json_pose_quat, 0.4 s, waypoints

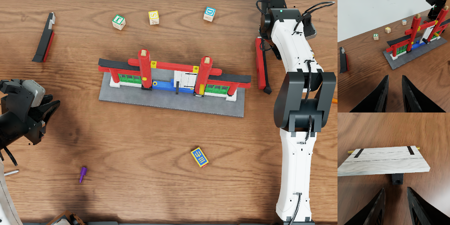R 557 -347 25, 19 -58 -79, -95 -33 1, 34. L 288 293 219, 70 -51 -50, -59 -81 0, 23. Camera 31 37 885, 33 -1 -94, 1 -100 1
{"right": {"position": [0.557, -0.347, 0.025], "rotation": [0.190, 0.772, -0.549, 0.260], "gripper": 0.034}, "left": {"position": [0.288, 0.293, 0.219], "rotation": [0.156, 0.822, -0.269, 0.476], "gripper": 0.023}}

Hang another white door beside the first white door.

{"right": {"position": [0.561, -0.364, 0.016], "rotation": [0.190, 0.769, -0.552, 0.261], "gripper": 0.035}}
